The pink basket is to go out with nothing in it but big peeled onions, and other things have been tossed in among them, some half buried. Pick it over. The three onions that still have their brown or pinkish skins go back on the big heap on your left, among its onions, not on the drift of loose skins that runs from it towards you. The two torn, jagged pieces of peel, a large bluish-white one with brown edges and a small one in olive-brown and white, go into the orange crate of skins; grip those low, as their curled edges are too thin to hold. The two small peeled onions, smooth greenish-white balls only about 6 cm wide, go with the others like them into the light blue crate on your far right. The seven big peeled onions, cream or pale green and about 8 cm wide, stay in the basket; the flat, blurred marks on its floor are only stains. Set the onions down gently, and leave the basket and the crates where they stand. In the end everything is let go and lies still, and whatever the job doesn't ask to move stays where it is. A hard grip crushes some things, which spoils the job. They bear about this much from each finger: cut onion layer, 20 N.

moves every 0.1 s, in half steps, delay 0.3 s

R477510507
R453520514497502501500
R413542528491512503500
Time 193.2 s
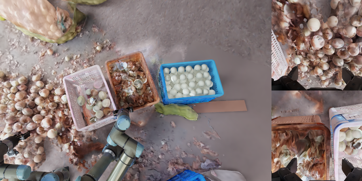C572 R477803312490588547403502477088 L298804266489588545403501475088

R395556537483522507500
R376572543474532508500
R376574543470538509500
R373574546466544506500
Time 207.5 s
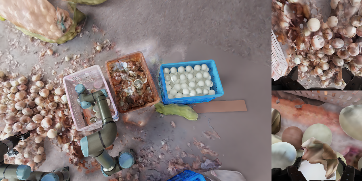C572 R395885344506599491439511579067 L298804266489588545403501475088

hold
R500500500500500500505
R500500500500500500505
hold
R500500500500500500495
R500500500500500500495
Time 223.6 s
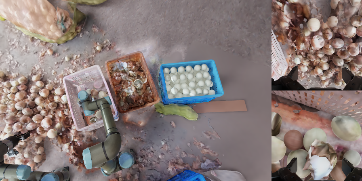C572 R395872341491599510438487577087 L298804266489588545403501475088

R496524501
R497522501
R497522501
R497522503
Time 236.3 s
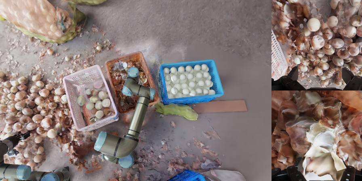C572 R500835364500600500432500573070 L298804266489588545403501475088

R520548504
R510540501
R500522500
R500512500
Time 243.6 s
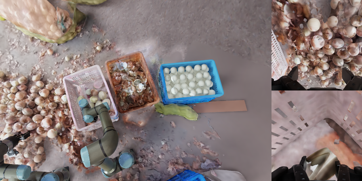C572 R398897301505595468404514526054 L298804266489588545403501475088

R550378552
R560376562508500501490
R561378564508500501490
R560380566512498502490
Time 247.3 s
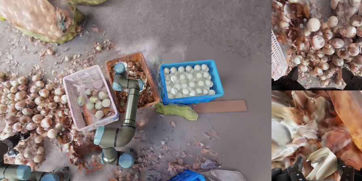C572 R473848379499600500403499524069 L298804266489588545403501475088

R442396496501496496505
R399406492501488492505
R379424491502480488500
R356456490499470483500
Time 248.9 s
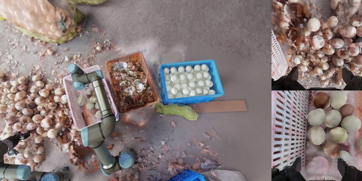C572 R399850375520598495413515453074 L298804266489588545403501475088

R418630505487470508500
R435614504492478506500
R451602501495484503500
R480570498499492502500
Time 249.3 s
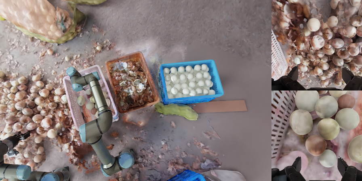C572 R386871376516598491423507436074 L298804266489588545403501475088

R493552496
R503522497
R502506501
hold
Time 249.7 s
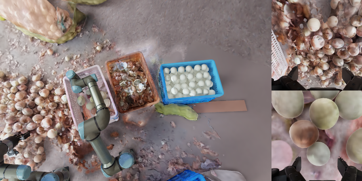C572 R378888376515598489429503429074 L298804266489588545403501475088

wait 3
R504512499499496497500
R508526496499490497500
R510538495499492497500
R506540494
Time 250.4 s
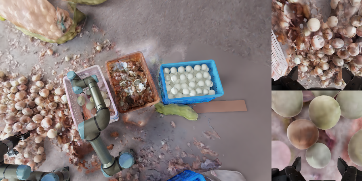C572 R379890375515598489430503429074 L298804266489588545403501475088

R506536496
R506538496
R506534496
R505528497
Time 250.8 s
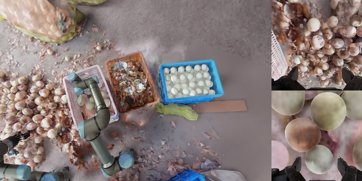C572 R380895375516598489432503426074 L298804266489588545403501475088

R504518499
R502510501
R502504501500498500460
R500502500500498500460
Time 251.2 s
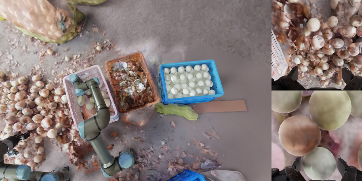C572 R381901374516598489432503426074 L298804266489588545403501475088

R500502500500498500460
R498500499500500500460
R498500499500500500460
R500500500500500500460
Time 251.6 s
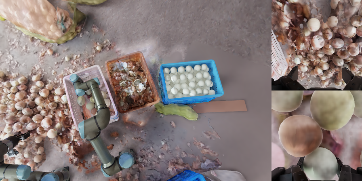C572 R381902374516598489433503426060 L298804266489588545403501475088

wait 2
R497494501
R496488501
R487462502
R479442499
R491402495
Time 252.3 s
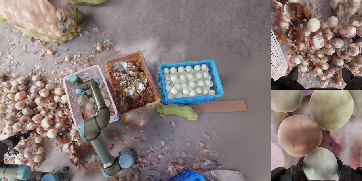C572 R381901374516598489433503426060 L298804266489588545403501475088

R511382487
R543364478
R561364476
R576366473
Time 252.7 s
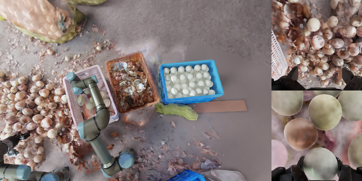C572 R379890374516598489433503426060 L298804266489588545403501475088

R580370474501502498490
R588374476503506499490
R592376478503508499490
R600382478504510501490
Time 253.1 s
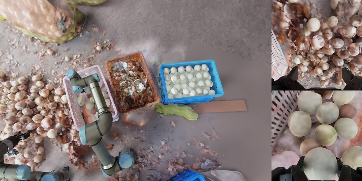C572 R389866369516598489433503426060 L298804266489588545403501475088

R603384481504510501490
R613392485504512501490
R616398488504512499490
R625408491504514499490
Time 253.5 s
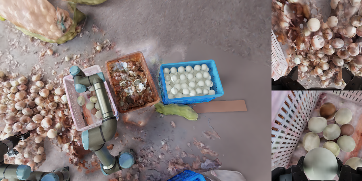C572 R406844365516598490429504429060 L298804266489588545403501475088

R628414494504514499490
R635426498504514501490
R639432502506514502490
R644442503506516502490
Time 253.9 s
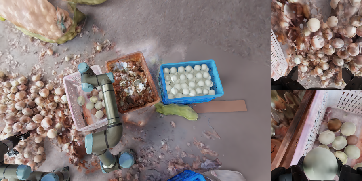C572 R427826363515599491424506435060 L298804266489588545403501475088

R646450504506518502490
R647462507506518502490
R649466509506516502490
R650476512506516502490
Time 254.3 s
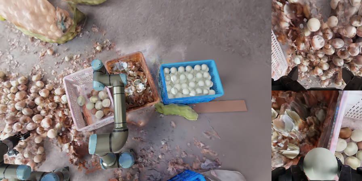C572 R452814364513599493418507443060 L298804266489588545403501475088

R652480512505518504490
R652486512505518504490
R651492514505518504490
R651502514505516504490
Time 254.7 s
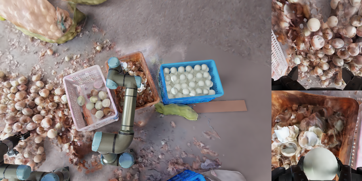C572 R479809366511599495412507452060 L298804266489588545403501475088

R653506515505518504490
R653512515503516503490
R651514514503516503490
R651522514503514505490
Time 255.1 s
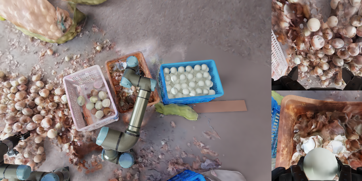C572 R506808368508600497407506463060 L298804266489588545403501475088

R650526512504516506490
R650534512504514506490
R648538511503514503490
R648544511503512503490
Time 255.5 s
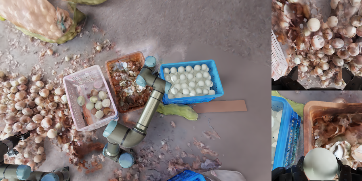C572 R533811371505600498404505472060 L298804266489588545403501475088

R646550510503514503490
R642558509503512503490
R639562508501510503490
R635570507501506503490
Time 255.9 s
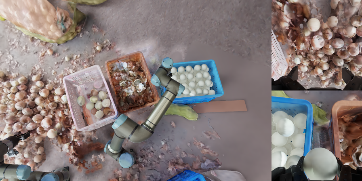C572 R560818373503600500402503481060 L298804266489588545403501475088

R631576505501506503490
R614578506
R596574504
R565566502
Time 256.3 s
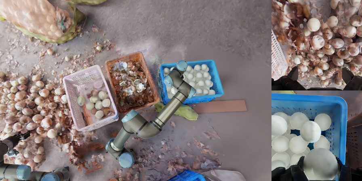C572 R585830374501600501401501486060 L298804266489588545403501475088

R542560501
R519548500
R507542498
R501524498
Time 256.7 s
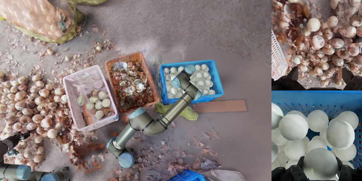C572 R601842375501600502401501488060 L298804266489588545403501475088

R501510498
hold
hold
R500496500500500500516 L518502516
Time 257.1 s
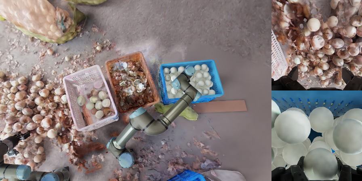C572 R602849375501600501401501488060 L298804266489588545403501475088

R500496500500500500516 L537504533
R500492500500500500516 L569512565498500499500
R501490498500500500513 L586516583496498499500
R501468498 L602522599491496497500
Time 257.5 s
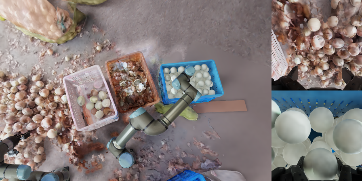C572 R602849375501600502401501488062 L299804267489588545403501475088

R499450497 L603524602485494495500
R496432494 L605528602481494494500
R491434489 L606530600479492493500
R482430477 L606532598477492492500
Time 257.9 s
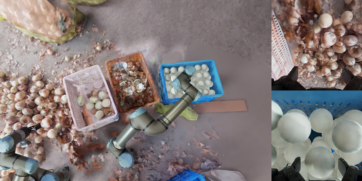C572 R602845375501600502401501488076 L315807282489590542404501473088

R477424469 L606532598477492492500
R478440472 L606534598477492492500
R484462478 L606536598477492492500
R493482489 L606538598477492494500
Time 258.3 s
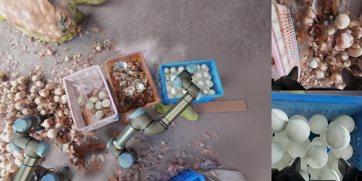C572 R600833373501600502401501488076 L334813300492595529405501469088

R497492495 L605538596477492494500
L605540596480492496500
L605544598483494494500
L603552597489498496500
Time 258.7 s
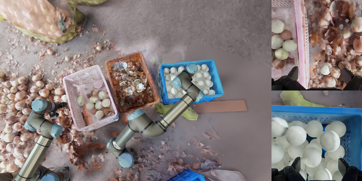C572 R598826369501600502401501488076 L353819318495599515407500464088

L598558598492500497500
L587576594
L577588593
L562604586498500499500
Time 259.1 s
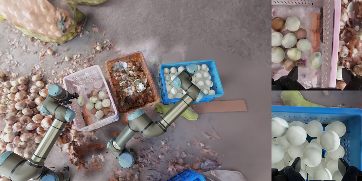C572 R598826369501600502401501488076 L371827335497600505408499461088

L555612581
L548620577499500497500
L545622574
L543624569499500497500
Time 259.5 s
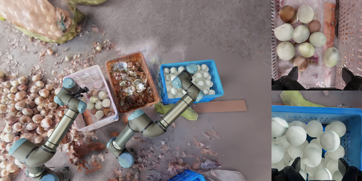C572 R598826369501600502401501488076 L384843352497600504408499461088

L539624566
L532612551
L523600537
L511570516
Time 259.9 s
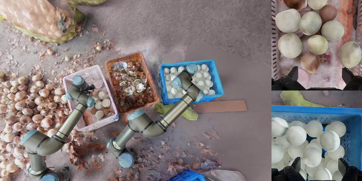C572 R598826369501600502401501488076 L392865365499600503408500461088

L506550506
L502522501
L502512501
L502504501
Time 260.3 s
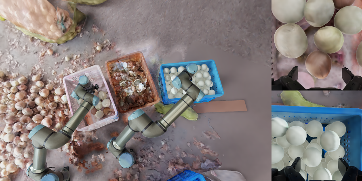C572 R598826369501600502401501488076 L396882371499600503408500461088

hold
hold
hold
hold
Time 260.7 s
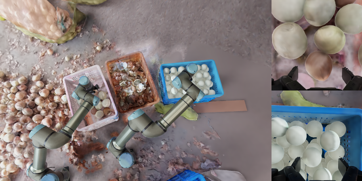C572 R598826369501600502401501488076 L396883371499600503408500461088

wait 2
L500516500498496499500
L500532500496494499500
L499542502497494497500
L497542503
L496540501
L496540499
L496538501
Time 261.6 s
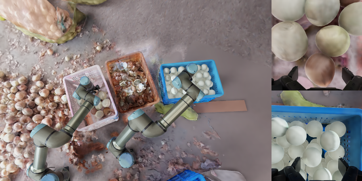C572 R598826369501600502401501488076 L396889371500600501409500459088

L496540501
L496534501
L496528499
L497516501
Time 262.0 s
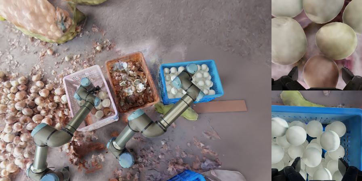C572 R598826369501600502401501488076 L396895371500600501409501458088

L496510499
L497502501498500499460
L497500501498500499460
L497498501500500500460
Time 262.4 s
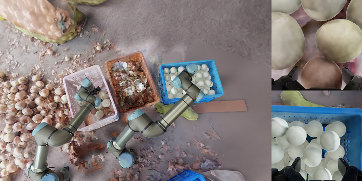C572 R598826369501600502401501488076 L396900371500600501409501458088

L496502499500500500460
L496500499499500502460
L496500499499500502460
hold
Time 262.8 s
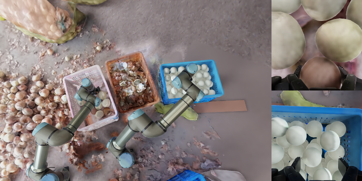C572 R598826369501600502401501488076 L396900371500600501409501458073

hold
hold
hold
L497494501
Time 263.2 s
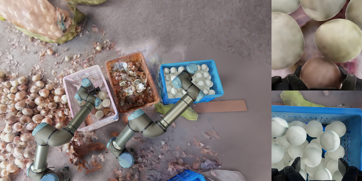C572 R598826369501600502401501488076 L396900371500600501409500458073

L497488501
L494462504
L492436506
L486396510
L482374509
L477352505
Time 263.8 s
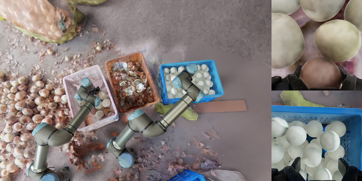C572 R598826369501600502401501488076 L395897371500600500409500458073

L473350499
L464348488
L459350482
L452356467
